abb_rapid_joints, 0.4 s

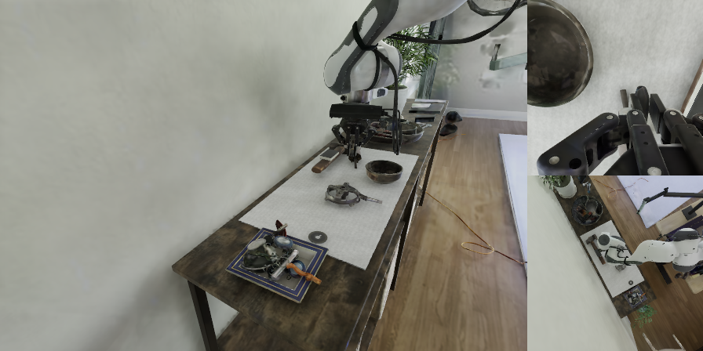R joints -9 50 -30 -88 28 135 34, 597 -396 67, 1 -7 -100, 99 15 0, 14. Camera 384 427 408, 50 -74 -45, -84 -53 -7
MoveAbsJ [-8.6,50.1,-29.7,-88.2,27.9,134.7,33.6], vmax, fine, tool0;
g_MoveTo 14.4;

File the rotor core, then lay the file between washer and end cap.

MoveAbsJ [-10.5,51.0,-29.9,-85.3,27.3,131.7,33.0], vmax, fine, tool0;
g_MoveTo 0.4;
